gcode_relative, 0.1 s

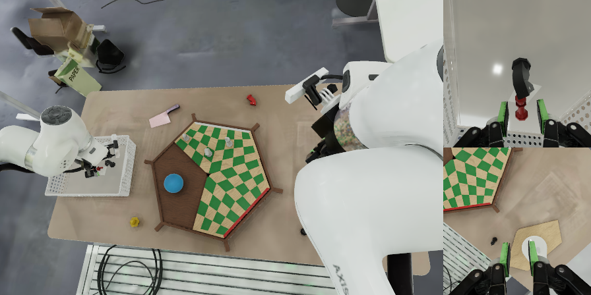R 486 -289 331, 18 18 -97, 71 -70 0, 24. L 509 453 28, -14 31 -94, -92 -40 1, 38. Camera 296 -200 853, 33 21 -92, 8 -98 -19

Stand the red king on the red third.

T1 G91 G1 X0.0 Y0.0 Z0.0 A0.0 B0.0 C0.0 S23.4
T2 G91 G1 X-0.3 Y0.1 Z-1.0 A-0.1 B-0.1 C0.0 S0.0
